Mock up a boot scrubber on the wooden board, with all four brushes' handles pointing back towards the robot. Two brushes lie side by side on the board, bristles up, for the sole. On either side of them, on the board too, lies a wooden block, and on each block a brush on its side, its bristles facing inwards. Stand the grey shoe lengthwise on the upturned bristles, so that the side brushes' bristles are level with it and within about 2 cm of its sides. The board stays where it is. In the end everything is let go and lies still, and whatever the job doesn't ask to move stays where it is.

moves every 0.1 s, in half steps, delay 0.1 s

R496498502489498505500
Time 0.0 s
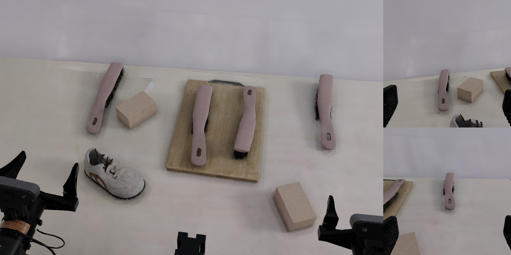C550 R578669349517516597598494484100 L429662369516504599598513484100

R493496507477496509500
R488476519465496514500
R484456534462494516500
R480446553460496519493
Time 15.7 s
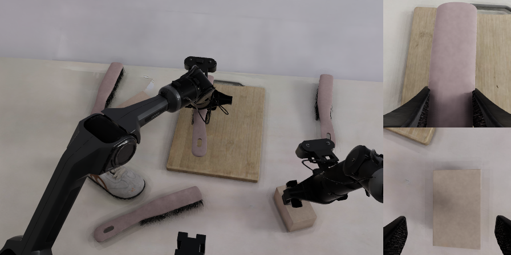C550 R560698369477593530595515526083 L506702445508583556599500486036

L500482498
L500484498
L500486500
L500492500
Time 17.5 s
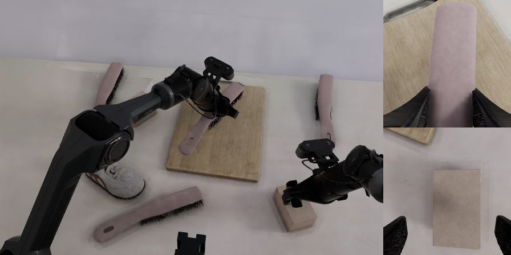C550 R560698369477593530595515526083 L517701438535582545578501437036

L504558500
L502552500
L502540500
L502532500
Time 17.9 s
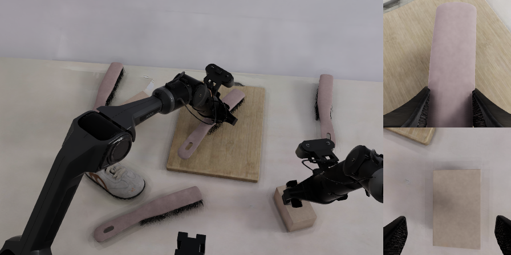C550 R560698369477593530595515526083 L517707438536582543576501435036

L500526500
L500524500
L500524500
L502522500
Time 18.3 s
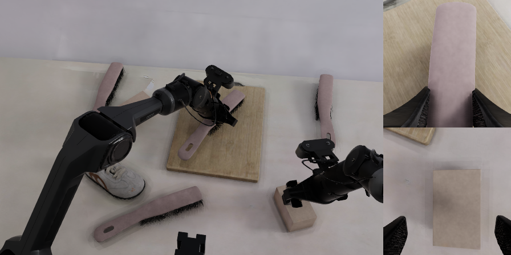C550 R560698369477593530595515526083 L517707438537582544576501435036

L502522500
L500518498
L500512498
L500504500
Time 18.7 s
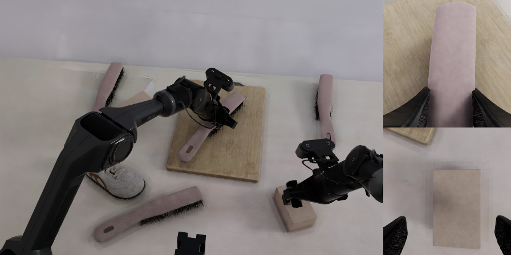C550 R560698369477593530595515526083 L517710438536583543576501435036

hold
hold
hold
hold
L500498500500500500524
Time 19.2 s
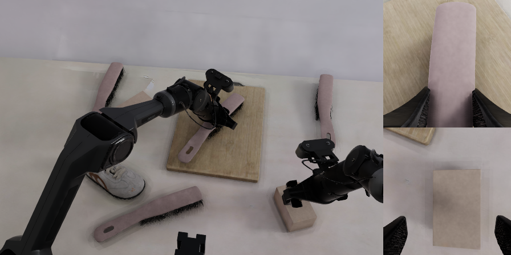C550 R560698369477593530595515526083 L517710438536583543576500435036

L500498500500500500524
L500498500500500500519
hold
L500486500
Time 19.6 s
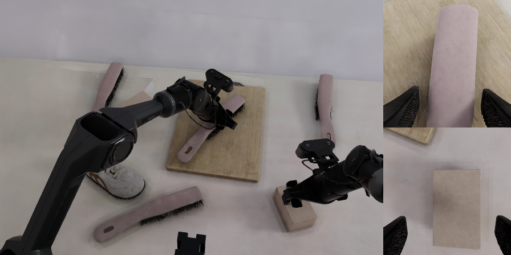C550 R560698369477593530595515526083 L517710438536583543576500435058

L500476500
L500456498
L498438496
L489430477503496508500
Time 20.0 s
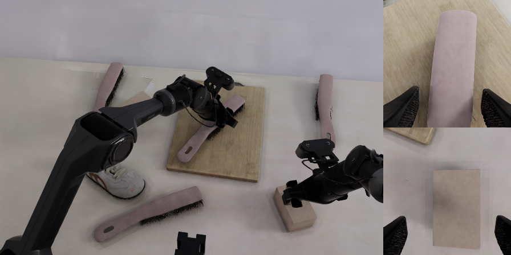C550 R560698369477593530595515526083 L517708438536583543576500435058

L479430460506494517500
L465454423512490533500
L454480392513488547500
L446502375516484557494
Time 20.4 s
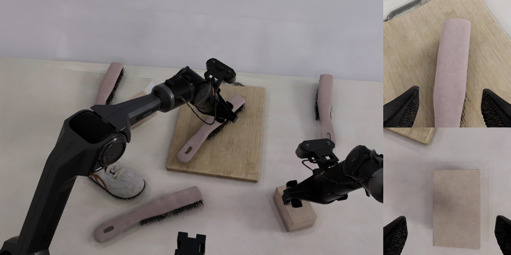C550 R560698369477593530595515526083 L514697431527584548578511438058

L440512374519482560494
L440518398518482550500
L443520422516486538500
L455520459513490525500
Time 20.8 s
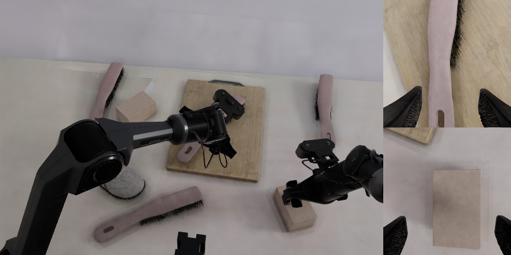C550 R560698369477593530595515526083 L507700411499583556574539444053

L466518486510492517500
L478508498507494511500
L484504500505496508500
L488504497503496508500
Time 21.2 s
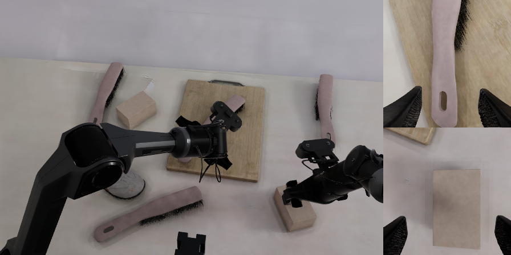C550 R560698369477593530595515526083 L503702409492580559573545448053

L488506497501498508500
L490506497501498508500
L490506497501498506500
L492504497
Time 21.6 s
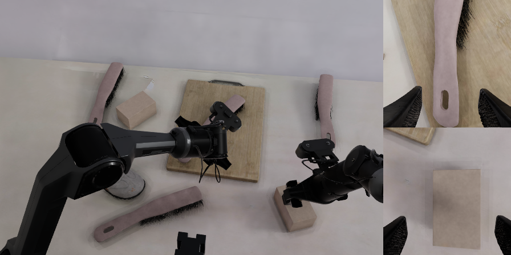C550 R560698369477593530595515526083 L502702409491580559572546449053

L496502498
L496502498
hold
hold
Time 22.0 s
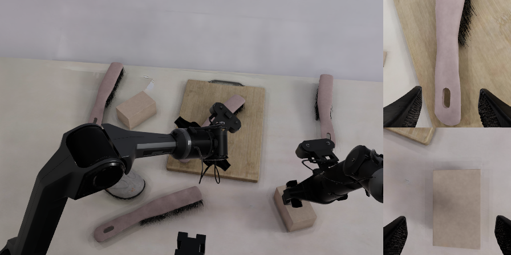C550 R560698369477593530595515526083 L502703408489579560572548450053

hold
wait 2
L497516512500504500500
L493532525500508500500
L492546537500508500500
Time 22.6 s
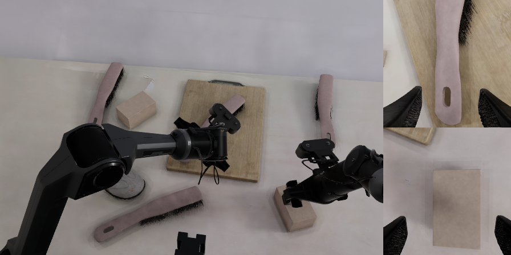C550 R560698369477593530595515526083 L501704409488579560571549449053

L495552545
L498540538
L501526530
L508510519503500494492
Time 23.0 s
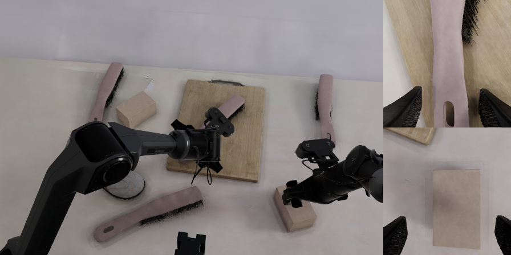C550 R560698369477593530595515526083 L498712414488580559569550447053

L511500513503500494492
L509500511501500494484
L509500509502502496487
L509498509502502496482
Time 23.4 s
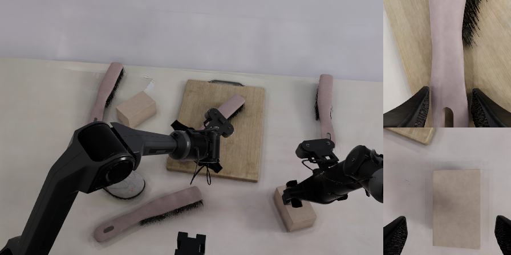C550 R560698369477593530595515526083 L498714415488579560569550448036

L509496509502500496487
L505492509502502496485
L503488510500502496491
L501486512499502494489
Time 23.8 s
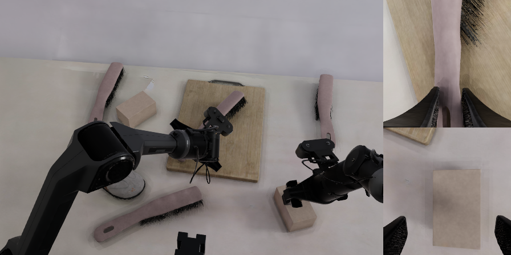C550 R560698369477593530595515526083 L497713416487579560570551449017

L501484512499504494492
L501482510499504494488
L503480508499504494491
L508476501497504494500
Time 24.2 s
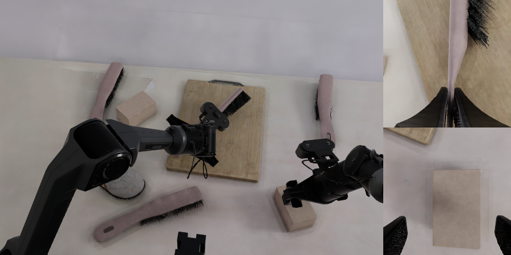C550 R560698369477593530595515526083 L496711418487578561570551449005

L508468501499504494500
L506454503499502494500
L509442505501502494497
L507436507501500494497
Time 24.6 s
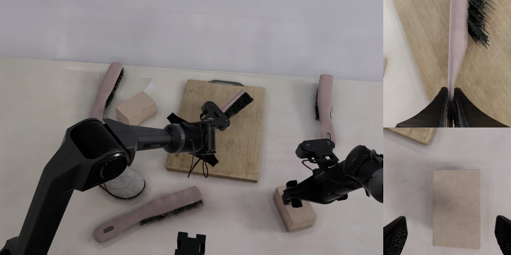C550 R560698369477593530595515526083 L496709417488580560568550447005

L505432508503500494497
L507446507503500494497
L507460505501500494497
L507472505501500494497
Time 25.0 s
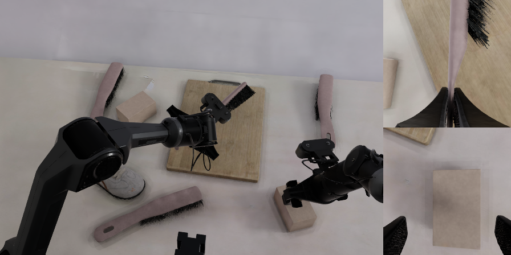C550 R560698369477593530595515526083 L496703417489579560568550446005

L507476505501498494497
L507476507503498494497
L507476507503500494497
L505480506501500494497
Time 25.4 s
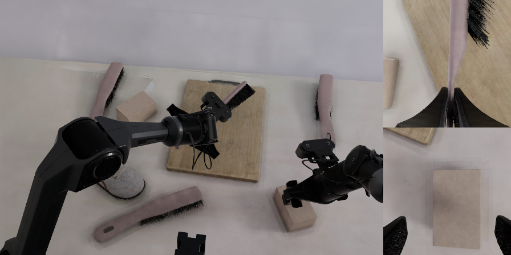C550 R560698369477593530595515526083 L497702418489579560569550447005

L502486504
L502494504
hold
hold
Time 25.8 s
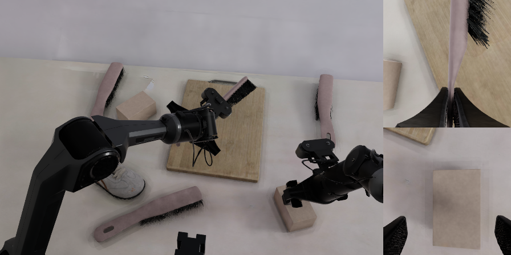C550 R560698369477593530595515526083 L497700418490579560570548447005

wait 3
L504496496491496489497
L507490493481492478497
L519494488465490460497
L529500487454488447497
